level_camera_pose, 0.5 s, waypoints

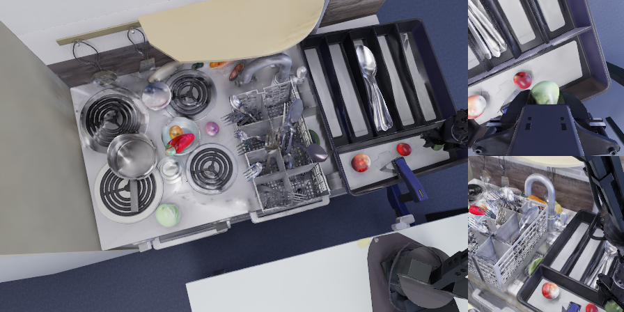R 436 897 211, 1 100 2, 98 0 -18, 35. Camera 995, 0 98 20, 100 0 0
R609724303501600502598500482035

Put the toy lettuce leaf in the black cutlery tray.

R615742303499600500598501480000
